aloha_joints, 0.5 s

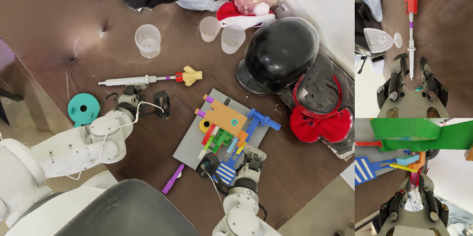R joints 12 -48 -40 -128 -75 16 54, 414 -72 158, 73 34 -59, 58 14 80, 21. L joints 106 -69 -71 -123 121 -8 -63, 341 281 50, 67 28 -69, -45 -59 -67, 29. Camera 203 -3 1264, 13 12 -98, 69 -72 0
[1.856, -1.197, -1.233, -2.140, 2.114, -0.143, -1.092, 0.24, 0.214, -0.835, -0.695, -2.227, -1.313, 0.285, 0.949, 0.18]

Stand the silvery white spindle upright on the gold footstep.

[1.776, -1.298, -1.187, -2.059, 2.242, -0.176, -1.259, 0.25, 0.214, -0.835, -0.695, -2.227, -1.313, 0.285, 0.949, 0.18]
